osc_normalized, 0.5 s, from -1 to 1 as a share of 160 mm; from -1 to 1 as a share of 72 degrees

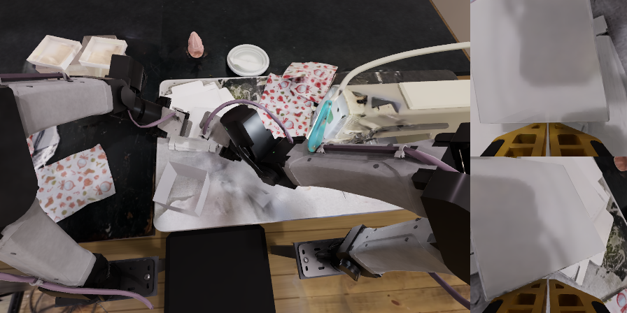R 330 -20 64, 68 30 -67, 71 -49 51, 0. L 373 97 42, 11 -67 -73, -84 34 -43, 0. Camera 50 8 572, 38 -8 -92, -9 -99 5

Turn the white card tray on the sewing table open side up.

[0.249, 0.147, -0.005, 0.002, -0.004, 0.071, 1.00, 0.164, 0.183, 0.001, 0.002, -0.005, 0.087, 1.00]
